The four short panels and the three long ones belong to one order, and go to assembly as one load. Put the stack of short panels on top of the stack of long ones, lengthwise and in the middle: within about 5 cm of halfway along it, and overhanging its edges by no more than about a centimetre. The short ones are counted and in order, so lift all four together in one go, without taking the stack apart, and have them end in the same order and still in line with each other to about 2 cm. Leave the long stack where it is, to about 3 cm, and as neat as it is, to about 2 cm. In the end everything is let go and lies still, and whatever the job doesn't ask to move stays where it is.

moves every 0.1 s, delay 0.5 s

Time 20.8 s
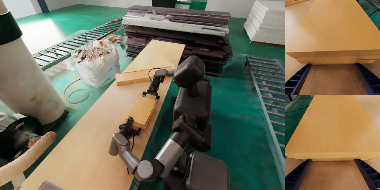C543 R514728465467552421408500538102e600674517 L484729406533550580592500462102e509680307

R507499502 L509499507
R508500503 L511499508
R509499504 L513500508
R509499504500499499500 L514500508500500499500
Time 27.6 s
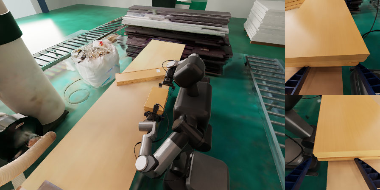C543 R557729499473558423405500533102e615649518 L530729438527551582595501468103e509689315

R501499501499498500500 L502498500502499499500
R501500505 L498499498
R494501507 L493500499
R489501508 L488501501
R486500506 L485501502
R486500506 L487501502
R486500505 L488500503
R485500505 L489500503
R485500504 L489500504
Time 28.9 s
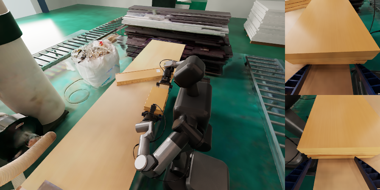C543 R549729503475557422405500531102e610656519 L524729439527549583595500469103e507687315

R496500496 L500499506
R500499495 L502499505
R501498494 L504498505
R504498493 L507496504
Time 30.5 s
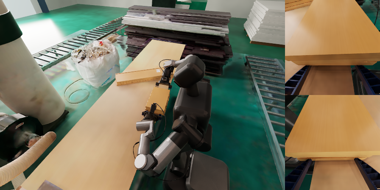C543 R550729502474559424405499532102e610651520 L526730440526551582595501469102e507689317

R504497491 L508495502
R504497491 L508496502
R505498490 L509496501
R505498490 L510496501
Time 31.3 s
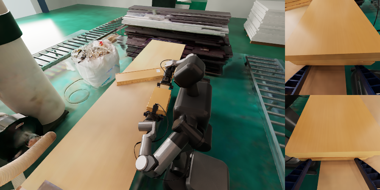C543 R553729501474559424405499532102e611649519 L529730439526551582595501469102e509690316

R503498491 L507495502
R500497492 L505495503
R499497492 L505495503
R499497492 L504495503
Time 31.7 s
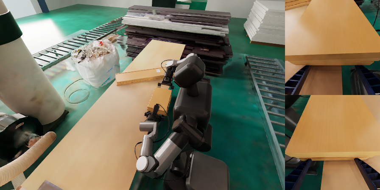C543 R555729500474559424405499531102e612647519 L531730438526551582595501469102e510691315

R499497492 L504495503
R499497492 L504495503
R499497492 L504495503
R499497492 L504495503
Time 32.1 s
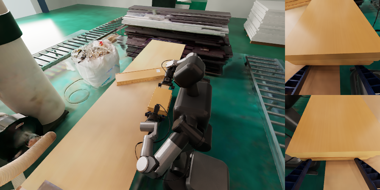C543 R556729500474559423405500532102e612646519 L532730438526551582595501469102e510691315

R501497492 L506495503
R503497491 L508495502
R504497491 L509495502
R504498491 L509495502
R503498494 L506496501
R502499496 L503496499
R501500499 L501497497
R501500502 L498499495
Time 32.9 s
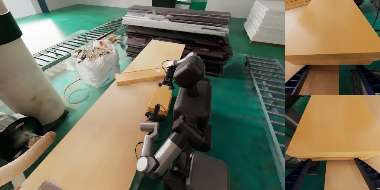C543 R556729500474559424405499531102e612646519 L533730438526551582595501469102e511691315

R502498507 L497499490
R503496512 L496497487
R502497510 L497497491
R505491515502503499500 L494489488
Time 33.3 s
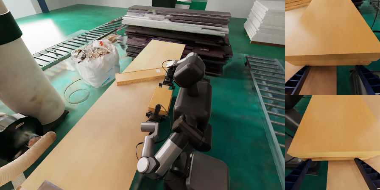C543 R557729499475558422405500531102e612646519 L533729437527549583595501469102e511691313

R509485521504506498500 L492479483501500499500
R511487518503507497500 L490480487
R510492509501507497500 L491486494502500500500
R510495504501506497500 L493487497
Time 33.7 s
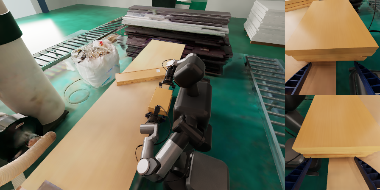C543 R558727502475557422405500531102e612646519 L532728434527549583595501469102e511686309

R511495504501506497500 L492488496502500499500
R511495503500506497500 L493487496503501500500
R512495503500505497500 L491488496
R509497503501504498500 L493492497501499499500
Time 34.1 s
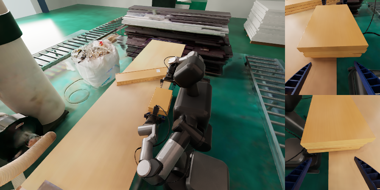C543 R560722508469559426408502539102e614641518 L530720429528547584595500468102e510679305

R508498501500504498500 L492492498502500499500
R508499498499505498500 L491491499
R509500498500505498500 L488490499502500500500
R510500498500505497500 L489490500
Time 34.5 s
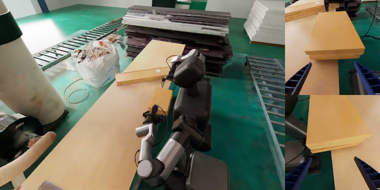C543 R564720509465560428412504547102e615635516 L527715427529544585595500467102e510675303

R509499498499505497500 L489491500502499499500
R509499498499505498500 L489489500502500499500
R509499499499505498500 L489490499502500499500
R509500498499505497500 L490490501502500499500
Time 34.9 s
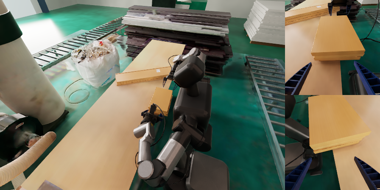C543 R566719509461561431415505552102e616631515 L524711427530541586594501466102e511674302

R508500498499505498500 L490491502502500499500
R508500497499505498500 L490489503503501499500
R509501497499506498500 L489488503503501499500
R509500497498506498500 L489489503503500499500
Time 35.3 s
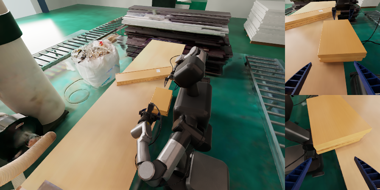C543 R569718508458560432419508558102e616627514 L520706427531539587594501466102e511674302

R509500497498505498500 L489489503503500499500
R508500497498504498500 L490490502
R508500497498505498500 L490489503503500500500
R507500497498505498500 L490489504504501499500
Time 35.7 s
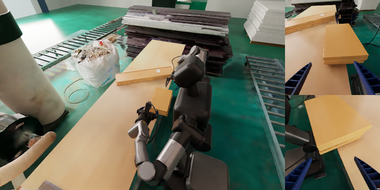C543 R571718507453560435424510564102e617625513 L516702428533535588594500465102e511675303

R508501497498505498500 L490490504503501498500
R508501497498505499500 L489489504503500499500
R509501497498505498500 L489489504504501500500
R508500497498505498500 L489490504503501499500
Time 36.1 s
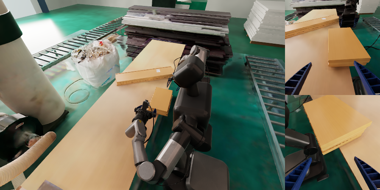C543 R573717506450559436429514569102e617623512 L512698429533532589594500465102e510677304

R507500497498505498500 L489490505503500499500
R510500496496508498500 L494493503
R513500494494511498500 L498498501
R515500494494511497500
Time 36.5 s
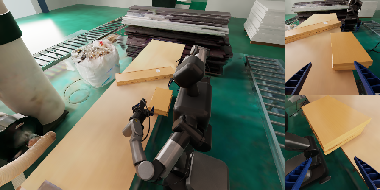C543 R576717505446557438434517573102e617622511 L508694430535527590593500463102e509679307

R514500493493512497500
R513500492492514497500
R511501492494510497500
R509502491493509498500
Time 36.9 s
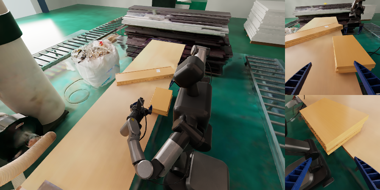C543 R579717504440555442443522579102e617621511 L505692431535524590593500463102e508680308

R508501489492512499500
R508502490493510498500
R507501489492510498500
R506501488491512499500
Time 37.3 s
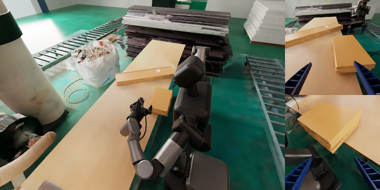C543 R583717501433552447458531585102e618621511 L505692431535524590593500463102e508680309

R507502488492509499500
R506502488492509499500
R504501487491512499500
R504501488492509499500
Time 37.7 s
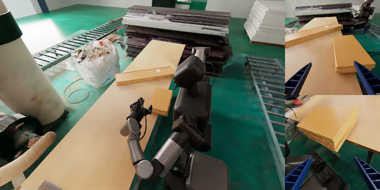C543 R585717498426548453471540587102e619623511 L505692431535524590593500463102e508680309

R504502488491510500500
R503502488489513500500
R504502489492509500500
R503501489492508500500
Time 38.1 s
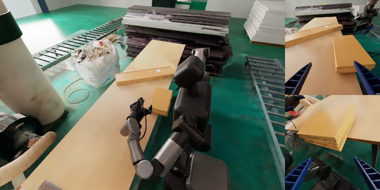C543 R587718493419543460485551585102e620626512 L505692431535524590593500463102e508680309

R502501487490511501500
R502501489492509501500
R502502489492508501500
R501502488490510501500
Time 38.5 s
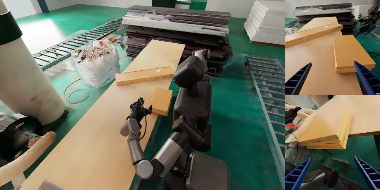C543 R588718489414538467496560580102e622631513 L505692431535524590593501463102e508680309

R501501489491509502500
R502501489491509503500
R503501487489511503500
R502502489491509501500
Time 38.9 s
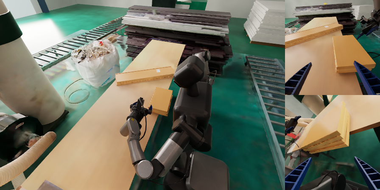C543 R588719485410534474505569573102e625636513 L505692431535524590593501463102e508680309

R499501489491509502500
R498501487490510503500
R498501488491508503500
R498501489491508503500
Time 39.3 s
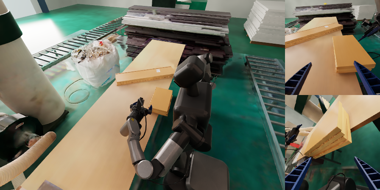C543 R588719481405527482511579561102e631641512 L505692431535524590593501463102e508680309

R496501487490510504500
R497501489491508504500
R497501489491508504500e521510482
R496501488491509504500e524511478
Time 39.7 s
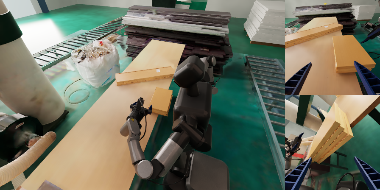C543 R587720476403522491515586549102e638647508 L505692431535524590593501463102e508680309

R497501490492508504500
R496500490492507504500
R496501489492507504500
R496501488492507505500e520510474
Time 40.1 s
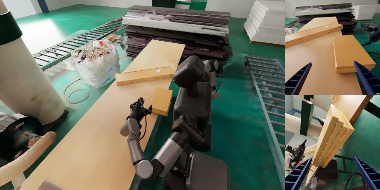C543 R586720472401515500514592536102e645653503 L505692431535524590593501463102e508680309

R497500492495505504500e518504476
R499501495497505502495
R498501493495504502495
R497502492495504503500
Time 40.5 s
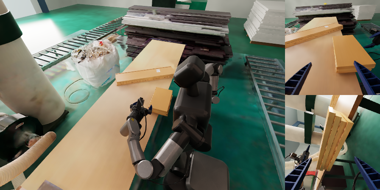C543 R584721468401510510513596523102e652657496 L505692431535524590593501463102e508680309

R497501493496504503500e512505478
R497501493496504502500e513501476
R499501496497504501500
R498500496497503502500
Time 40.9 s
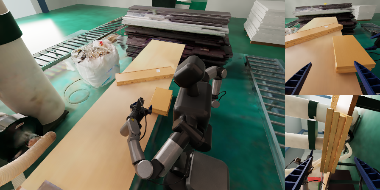C543 R583721465402506517509598515098e657660487 L505692431535524590593501463102e508680309

R498500496497502502500
R498501495498502501500e507500483
R498500495498502501500e509498480
R499501497498503501500
